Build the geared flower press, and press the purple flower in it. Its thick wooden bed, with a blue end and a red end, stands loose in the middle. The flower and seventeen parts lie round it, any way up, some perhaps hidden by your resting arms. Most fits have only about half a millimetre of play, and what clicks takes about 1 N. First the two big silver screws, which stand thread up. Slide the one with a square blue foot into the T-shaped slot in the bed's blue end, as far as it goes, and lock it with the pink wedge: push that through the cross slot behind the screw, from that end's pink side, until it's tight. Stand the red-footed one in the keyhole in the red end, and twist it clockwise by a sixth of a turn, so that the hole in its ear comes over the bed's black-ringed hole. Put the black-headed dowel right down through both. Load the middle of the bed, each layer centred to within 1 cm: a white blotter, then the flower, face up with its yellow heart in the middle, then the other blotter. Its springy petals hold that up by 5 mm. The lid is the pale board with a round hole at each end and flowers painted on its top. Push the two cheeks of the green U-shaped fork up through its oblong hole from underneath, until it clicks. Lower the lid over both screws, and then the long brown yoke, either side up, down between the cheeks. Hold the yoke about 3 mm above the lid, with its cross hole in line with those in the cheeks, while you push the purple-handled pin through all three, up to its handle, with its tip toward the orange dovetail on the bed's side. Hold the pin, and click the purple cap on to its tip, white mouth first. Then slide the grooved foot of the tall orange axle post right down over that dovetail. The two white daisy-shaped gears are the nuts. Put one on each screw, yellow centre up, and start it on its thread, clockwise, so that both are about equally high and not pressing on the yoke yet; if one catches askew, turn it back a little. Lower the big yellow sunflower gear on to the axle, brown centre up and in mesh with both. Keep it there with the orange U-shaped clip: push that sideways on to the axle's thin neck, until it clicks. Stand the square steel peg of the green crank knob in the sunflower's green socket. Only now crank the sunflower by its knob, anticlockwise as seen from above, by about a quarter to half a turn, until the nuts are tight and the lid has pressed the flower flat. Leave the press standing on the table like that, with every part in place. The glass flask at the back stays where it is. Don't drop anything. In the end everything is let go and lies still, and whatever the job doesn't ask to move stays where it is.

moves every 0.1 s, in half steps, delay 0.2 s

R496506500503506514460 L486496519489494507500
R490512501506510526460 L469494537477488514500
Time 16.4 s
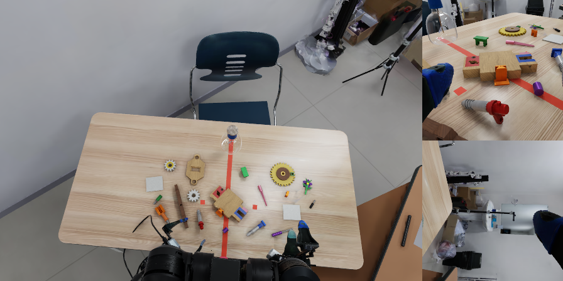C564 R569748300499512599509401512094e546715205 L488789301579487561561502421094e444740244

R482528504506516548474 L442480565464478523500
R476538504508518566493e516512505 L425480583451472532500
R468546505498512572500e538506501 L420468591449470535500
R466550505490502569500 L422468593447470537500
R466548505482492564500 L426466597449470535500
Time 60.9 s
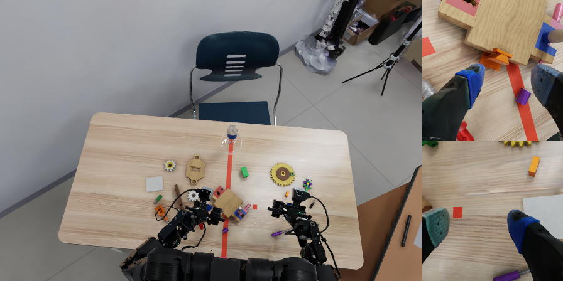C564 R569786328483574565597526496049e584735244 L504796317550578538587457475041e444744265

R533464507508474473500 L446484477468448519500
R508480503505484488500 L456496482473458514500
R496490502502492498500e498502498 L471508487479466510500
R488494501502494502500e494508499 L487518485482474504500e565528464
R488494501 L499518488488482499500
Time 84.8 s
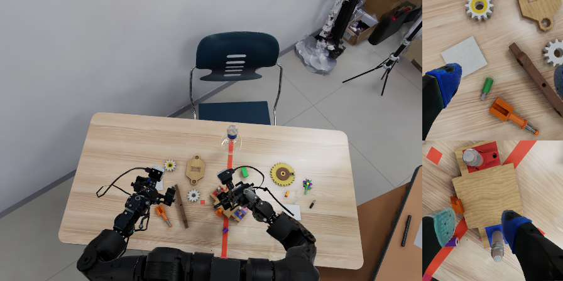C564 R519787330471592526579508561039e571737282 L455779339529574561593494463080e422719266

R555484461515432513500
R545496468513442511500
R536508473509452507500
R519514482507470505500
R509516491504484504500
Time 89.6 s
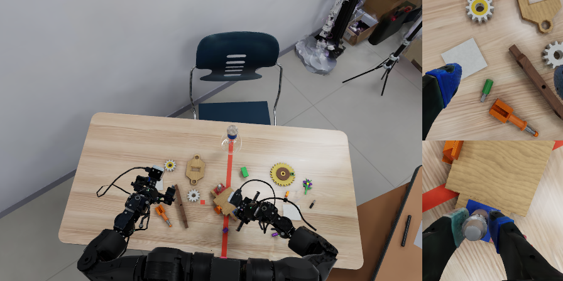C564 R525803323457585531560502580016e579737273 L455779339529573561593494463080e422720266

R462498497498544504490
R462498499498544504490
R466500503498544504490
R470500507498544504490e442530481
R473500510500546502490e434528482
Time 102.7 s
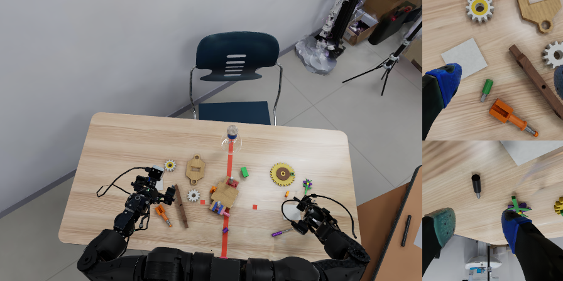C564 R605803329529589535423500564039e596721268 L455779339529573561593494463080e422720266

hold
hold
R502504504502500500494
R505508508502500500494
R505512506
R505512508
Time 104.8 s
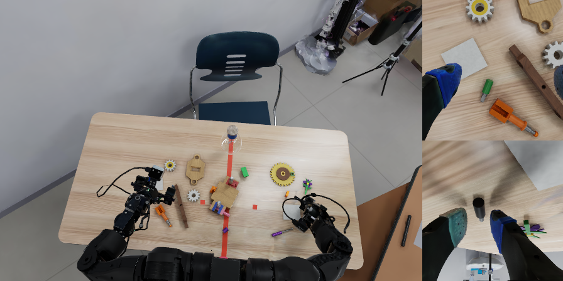C564 R609812332530588536424500564008e589728274 L455779339529573561593494463080e422720266

R498500502500500500493
R498500500500500500493
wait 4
R494480499500506504493 L522504498505506493500
R488460499501510510493 L546508496513510487500
R466452507502520524493 L582514495522516474500
R447454513503528536493 L610520490525524466500
R420464523506536548493 L620524489527524463500
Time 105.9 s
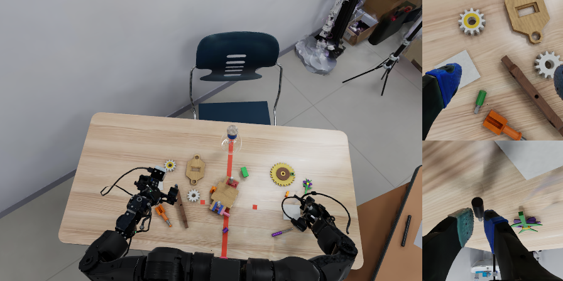C564 R606807331527591532430496571008e591726272 L463778341540563567589490456080e425724265

R408470526505542556493 L620520493531522463500
R408474524505544556493 L622518493531524461500
R407480520505544556493 L620516497531524461500
R411482520505544556493 L592512500523516470500
R414482522503544556493 L570508502516512478500
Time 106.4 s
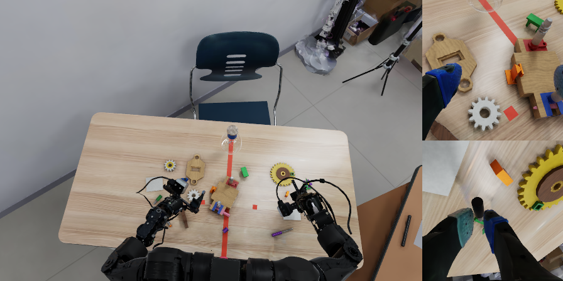C564 R583800336494594532472467590008e591727270 L492784339570525567571480433080e435737265

R414482524505544556493 L538500503509506489500
R412484524505546556493 L512500505
R414486522503546556493 L504498502
R414486522505546556493e475526492
R416490522505548554493e473524492
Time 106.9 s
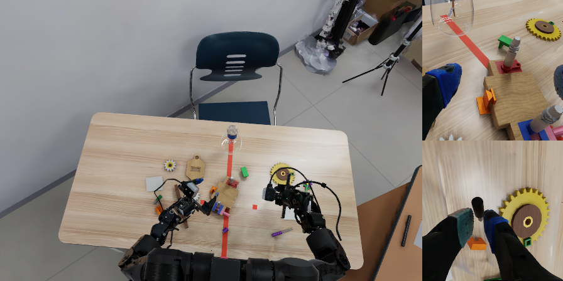C564 R560797341463582544528465589008e584735268 L501785339575514564566479428080e443743268

R417496517501544552493
R411498516501544556493
R420496521503546556493
R433512516502540546493
R445524513501532538493
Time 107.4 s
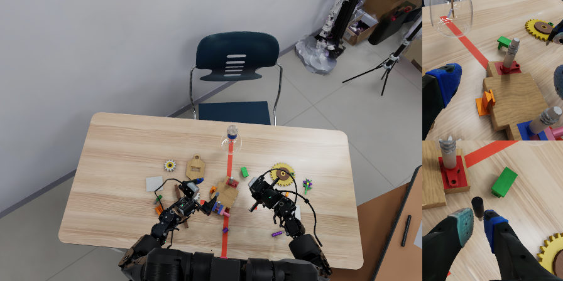C564 R536794348450557566574488566008e573743266 L501785339575514564566479428080e443743268

R469526509500522524493
R484524505499512512493
R498514504500506504493
R504506502
R502498504
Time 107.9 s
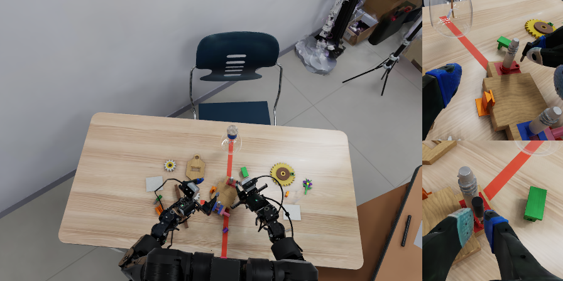C564 R526800349451547573585505553008e563747265 L501785339575514564566479428080e443743268

hold
hold
R502498502
hold
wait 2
R498504502
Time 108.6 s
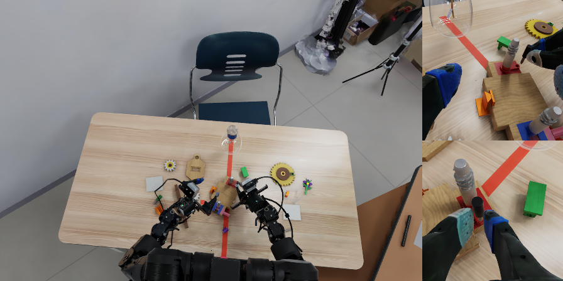C564 R526800349452547574585504553008e563748265 L501785339575514564566479428080e443743268

R495508507
R495508507
R498504502
hold
hold
hold
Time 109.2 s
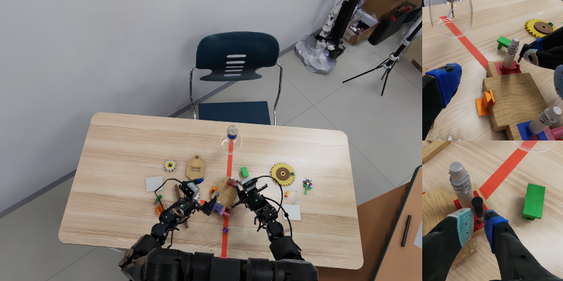C564 R526800350452546575585504552008e562748266 L501785339575514564566479428080e443743268

R498504496
R495508492
R495508492
R497506494
R498502498
hold
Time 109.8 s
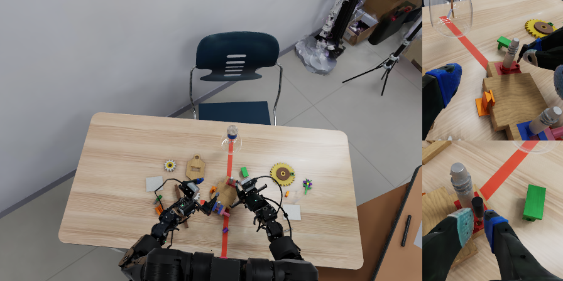C564 R526800351452546575585504552008e562748266 L501785339575514564566479428080e443743268

R498502498
R500504496
R500502498
R500502498
R498504496
R497506492
R497504494
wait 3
R500500504
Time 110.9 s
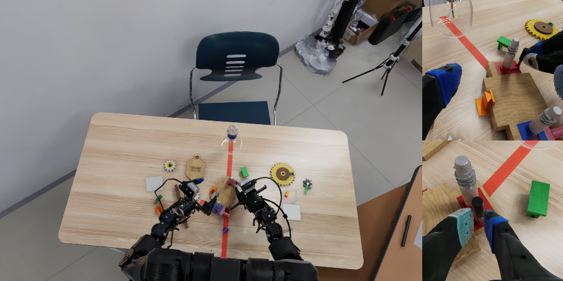C564 R526801349452546575585504552008e561748266 L501785339575514564566479428080e443743268

R499500506
R498504504
R500506502
R500506500
hold
hold
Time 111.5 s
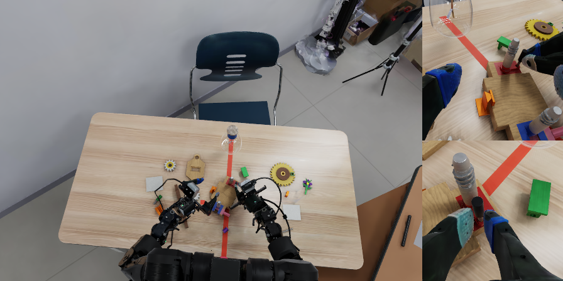C564 R525802350452546575586504552008e561748267 L501785339575514564566479428080e443743268

hold
R500508498
R500512498
R500512498
R500512500
R500512500
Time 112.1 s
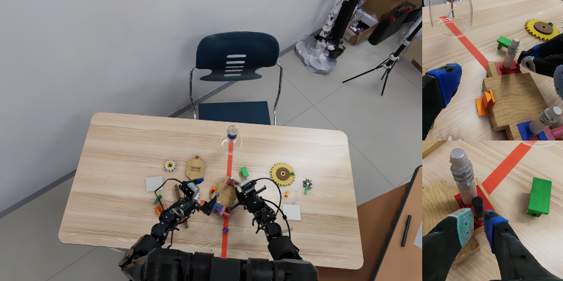C564 R526804350453546575586504552008e560748268 L501785339575514564566479428080e443743268

R500514498
R498512498
R498508498
R498504498
hold
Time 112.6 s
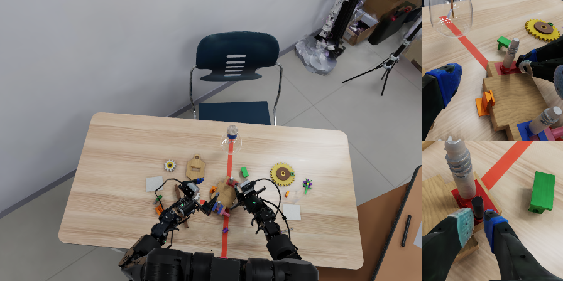C564 R526806350453546575586504552008e559748269 L501785339575514564566479428080e443743268

hold
R498500498498498500526 L476506502494492505514
R498500498498498500526 L454514502489482509514
R500500500500498500519 L418524501481468514508
L396534499474460518500
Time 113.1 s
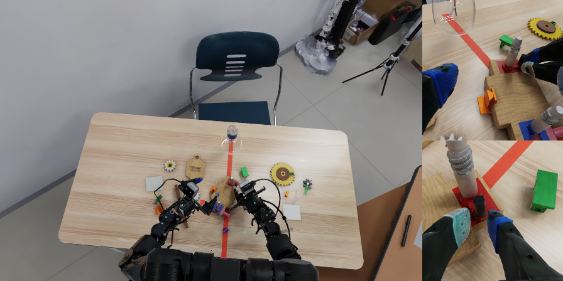C564 R525807349452546574585505552030e560748269 L498786340571518568570478432092e442742266

R513484493500502500500 L385536496472458519500
R523468484500504500500 L387534496472458519500
R538456475496506498500 L385534498472456521500
R552452471494510499500 L388532500474456518500
R572448472492514497517 L390530502476456518500
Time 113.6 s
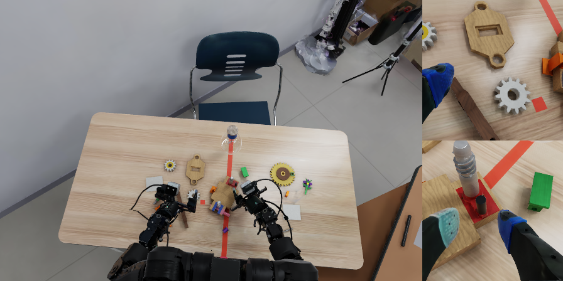C564 R528802346453549574586505552033e564747263 L471795341536546581593480470093e437739260

R586452468486518495517 L388530502476456518500
R600452469483520493509 L406534506479464516500
R600452469485520493500 L425536513483472512500e507506532
R602454469485522493500 L455530514491482507500
R601456465481522494500 L477522514494490505500
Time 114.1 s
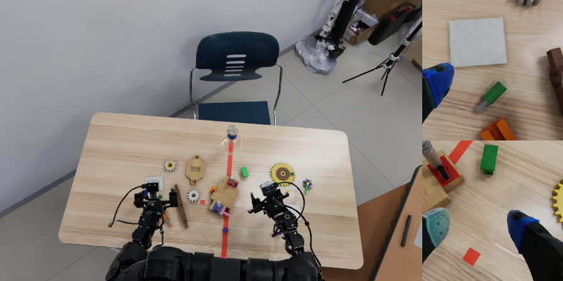C564 R551791339467560573593506536049e575743251 L447804342500565576599492507093e437739261

R601456467481522494500 L495512508
R602456469483520491500e528472475 L500502504
R578466475487516493500e519480482
R555474481492512497500
R525488490496506498500
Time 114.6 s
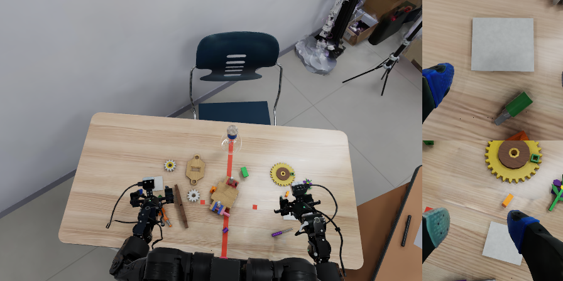C564 R576780331485572568598505517049e583736245 L444806343495567574599494512093e438740265

R508498495
hold
hold
L500506502
L499512506
L499512508502500498500
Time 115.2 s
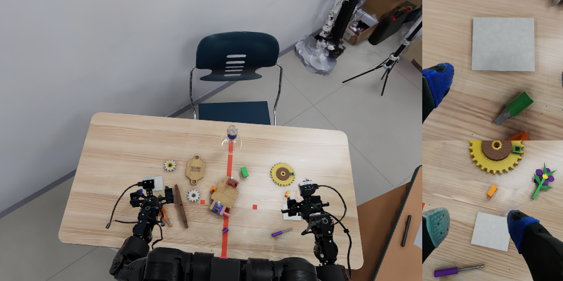C564 R578779330486574566599505515049e585735244 L444807343495568574599494512093e439740265

L499510510
L499512508
L499512508
L501512510
L501512510
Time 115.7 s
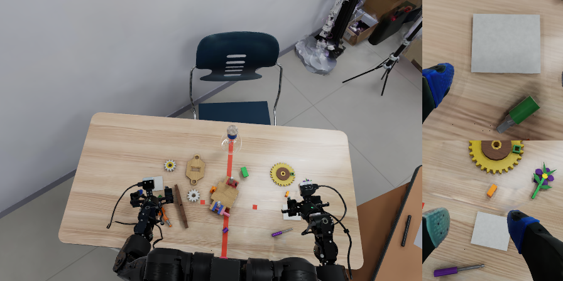C564 R578779330487574566599505515049e585735244 L443810344495567574599494512093e441741267

L501508508
L501508508
L501510508
L501512508
L501506508
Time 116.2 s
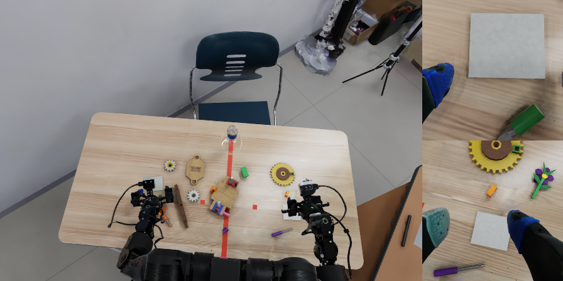C564 R578779330487574566599505515049e585735244 L443813346495567574599494512093e443743270

L501504508504502500500
L501506506
L502506500500500500460
L502506498498500498460
L502504498498500498460
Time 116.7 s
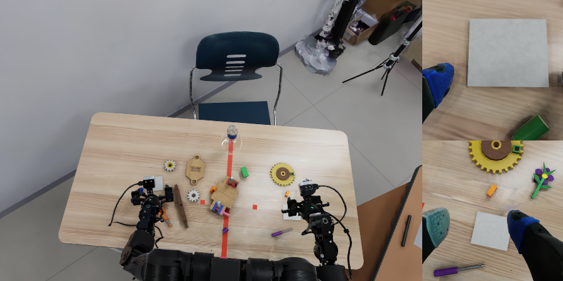C564 R578779330487574566599505515049e585735244 L443814348496565576599494511080e444743272

L500504498498500498460
L502502498498500498460
L502504496498500500460
L502502498
hold
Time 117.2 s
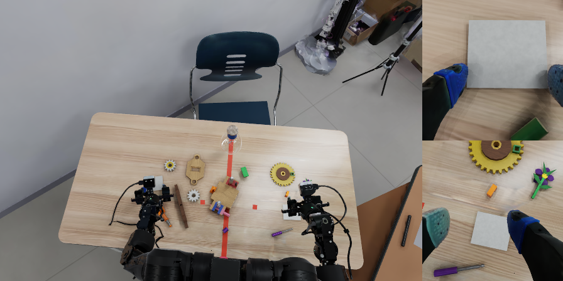C564 R578779330487574566599505515049e585735244 L443814348496565575599494511069e443742271

L502502498
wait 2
L502474498
L504446496496502502490
L520416498500506502490
L526398504502506504490
L556396499500512502490
L572400494500514504490
L588408494502516504490
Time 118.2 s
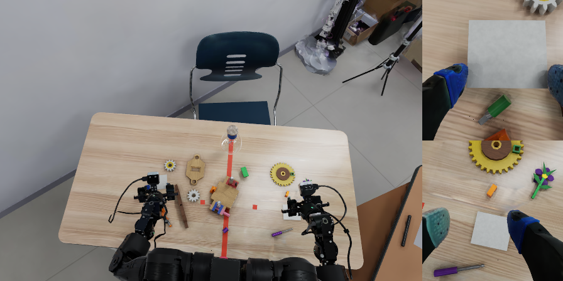C564 R578779330487574566599505515049e585735244 L452798345499571570600494507069e437739267

L598418495502518502490
L610432496504520500490
L616440500508520499490
L624468493506518497490e558542519
L626484495510518495490e575552511
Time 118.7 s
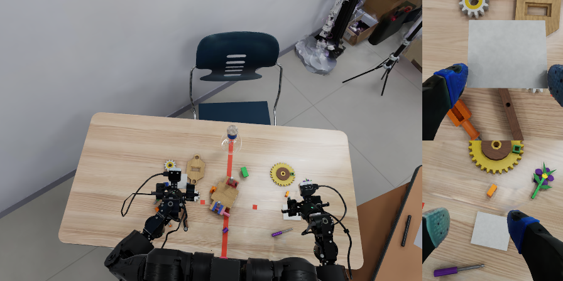C564 R578779330487574566599505515049e585735244 L476782339507574567600497493069e438739269

L626512491509514493490
L623532485507514493490
L607556487509512493490
L597570487509510493490e589534464
L571586486504506496490e583526459
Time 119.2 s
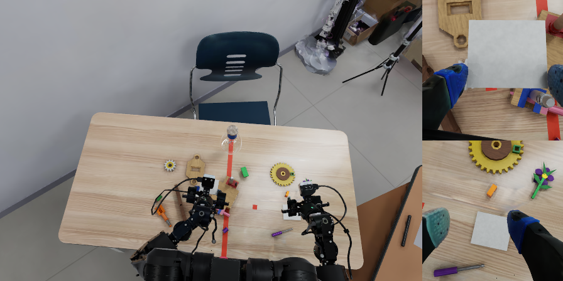C564 R578779330487574566599505515049e585735244 L504787336518569570598495479069e453747271

L555590485501502492490
L528566496
L510548499
L505518506
L499502508
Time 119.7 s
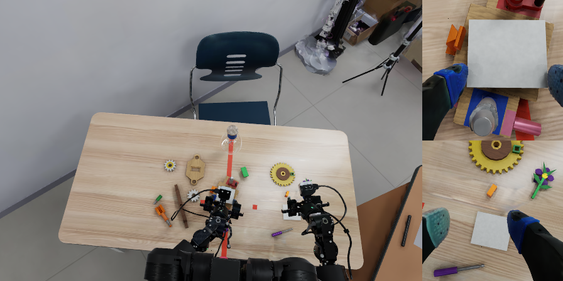C564 R578779330487574566599505515049e585735244 L516807332523568570596493474069e467751266

L497494510
L497492510
L497492510
L497492510
L497494508
L499496506
L498498504
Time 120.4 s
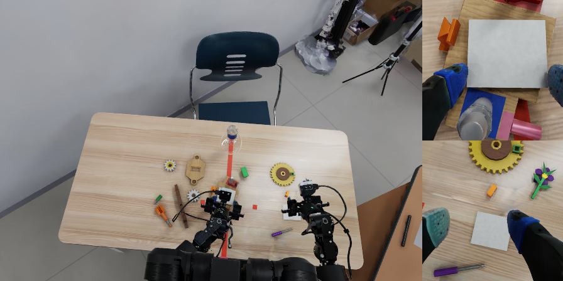C564 R578779330487574566599505515049e585735244 L516808332523568570597493475069e468752266

hold
hold
hold
L499504506
L499508510
L499508508
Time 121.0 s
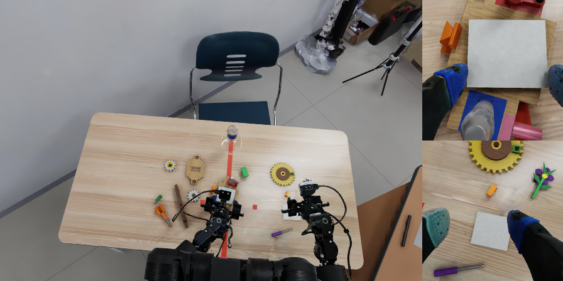C564 R578779330487574566599505515049e585735244 L516807333523567571597493475069e468752266

L502504502
hold
hold
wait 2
R514504503497488492493 L500500500500500500525
R526508504497476484493 L500500500500500500525
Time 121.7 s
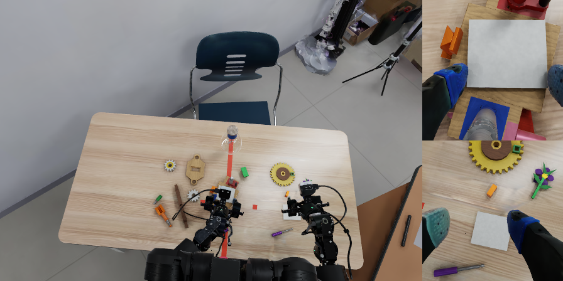C564 R578779330487574566599505515049e586734245 L516808334523567571597493475069e469751267

R551516508495460468500 L500500500500500500521
R561522509492446459500 L500500500500500500505
R565522508490444457500 L495482490
R557522509490444457500 L488464481498500502500
R547522510490442457500 L475444486
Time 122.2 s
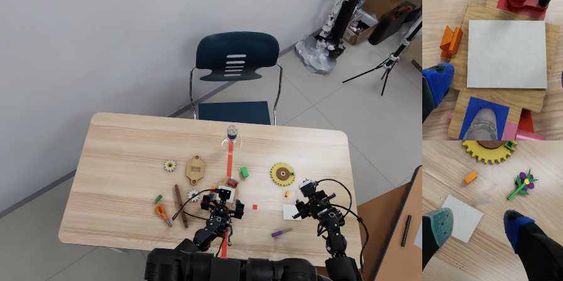C564 R590783330484582556583480552043e592728250 L516807334523567570597492475093e467751267

R543522510490442457500e520468546 L463438485496504502500
R537522511490442457500e518468547 L442426497
R537522509488442455500 L426422505500506502500e440484483
R523522514490442459500 L409428510498506504500e436480484
R518520519492442459500 L397434511498502504500
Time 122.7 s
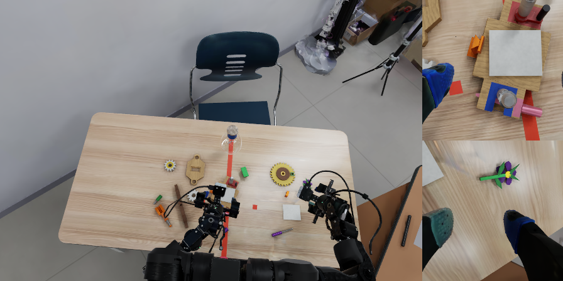C564 R601789333493591541531463588043e596722261 L507790332526568568596492472093e456749265

R508522519492442459500 L391444514498504504500
R506522518490442459500 L385452516497506506500
R501522516490440459500e495490537 L379468515497506508500
R498520518490440459500 L375478517497504508500
R490520519490440457500 L377502515495504507500
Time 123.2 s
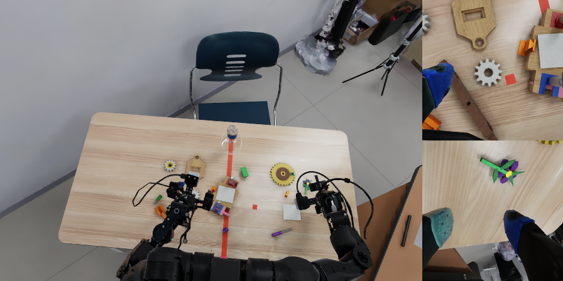C564 R606794337510593534467470590043e595721270 L482776336530570565594491467093e440741263

R482520520492442459500 L377518515495504507500
R479528518493450464500 L400524507495502507500
R483534518493458470500 L426522505497500506500
R489530515496474480500 L466514499
R495522512497486488500 L484506497
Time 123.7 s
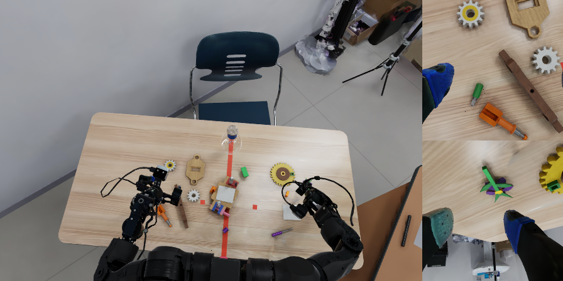C564 R602800342525590537423496564043e592722277 L458778339531572562592493462093e430732261

R501510508499494494500 L498502498
R500502504
hold
hold
hold
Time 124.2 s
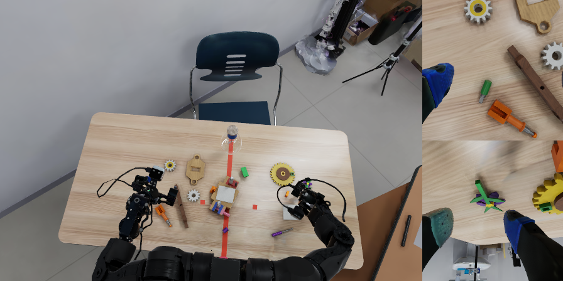C564 R601803343527589537419500559043e589724280 L456779339530573562593493463093e429731261

hold
R504514504500500500492
R506524503500502500492
R506526501500504498495
R506522499
R504520498
R506516497
R504516500
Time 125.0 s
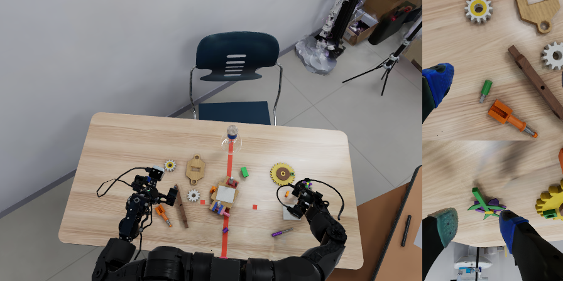C564 R603807345528588537420500560035e585727282 L456779339530573562593494463093e429731261

R502518500
R502518498
R502512498
R502506496498500500465
R502502498498500500465
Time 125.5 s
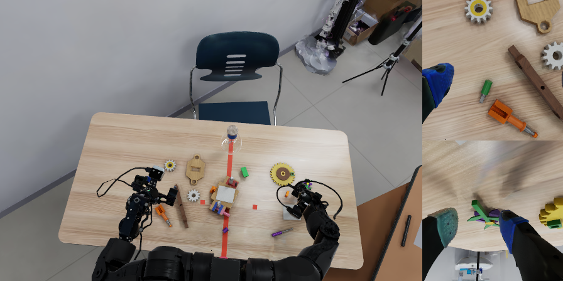C564 R603811346528588537420500561035e582729284 L456779339530573562593494463093e429731261

R500502498498500500481
hold
R498502498
hold
hold
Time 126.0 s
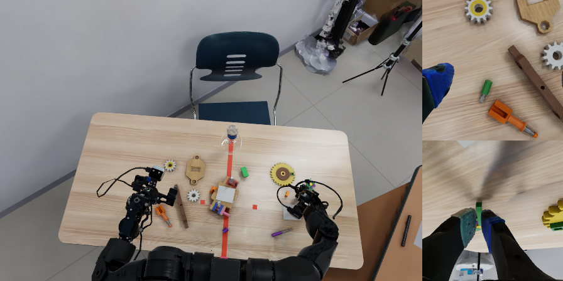C564 R603811345528589537420500561004e583728284 L456779339530573562593494463093e429731260

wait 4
R492474501499498506497 L512490497510510499460
R484448503497498512497 L526482494520520496460
R462426503498496526497 L545472488536536493460
R438420501499494538497 L557462483547548492476
R417420495496490549497 L562464476549552492488
R407418494497488554497e529476467 L562466476547550490500
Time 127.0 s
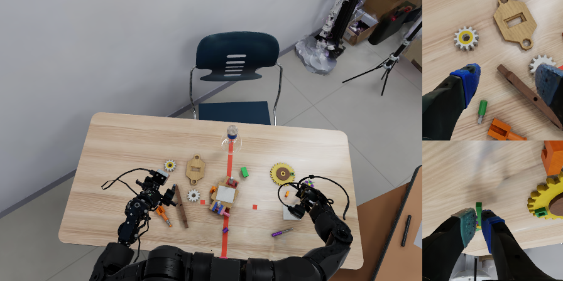C564 R596801343512594532419490558004e590722280 L464773339550553569580503440039e429730257

R405416494497488556497e520484472 L561466481549550490500
R409418492495490555497 L563462484551552489500
R410424486493490553497 L563456488553552489500e496502545
R411420490495490555497 L564452492555552489500e499504558
R409416490495490557497 L561454491556554493500
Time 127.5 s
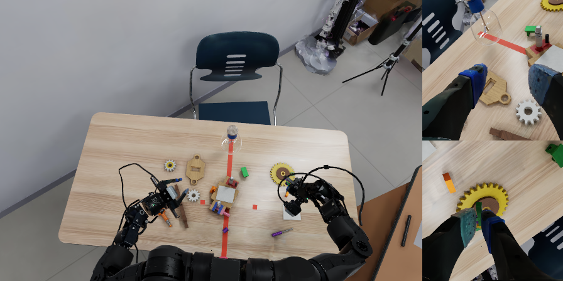C564 R572783339462590523428456554004e596717274 L480764335584516553546532417037e429730259

R408420486493488555497 L562448495557552491500
R408420486493488555497 L568446494557552487500
R411420490495490555497 L570446494557552487500
R409420488495490557497 L570450496549546490500
R410422486493490555497e482532504 L572454498541538490500
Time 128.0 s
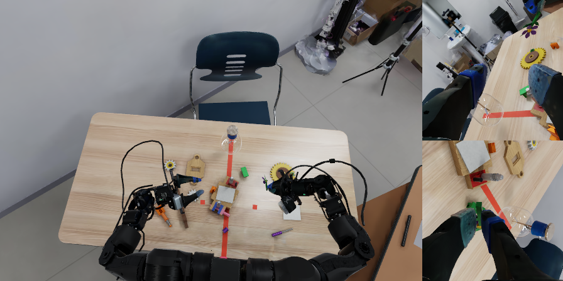C564 R547763336421560512453429552004e595717275 L495753333599494508510569429037e433734274

R410424484491490555497e476538506 L558466499527524492500
R410420484491492557497 L544476500516514495500e517496535
R432440486492492543497 L522490500508508497500e504492522
R451458490495494531497 L508496501
R478478498499498514497
